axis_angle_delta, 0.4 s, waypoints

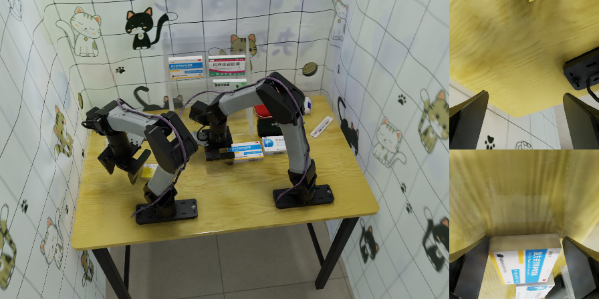R 224 0 17, 7 1 -100, 100 2 7, 86. L 99 358 103, 7 -5 -100, -59 -81 0, 87. Camera -692 134 1069, 66 -9 -74, -13 -99 0

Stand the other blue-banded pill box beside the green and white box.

right position: -0.4 -0.1 -0.2; rotation: -0.12 0.99 -0.02 4.0; gripper: 8.7
left position: 0.1 0.1 0.0; rotation: 0.52 0.63 -0.58 0.2; gripper: 8.7
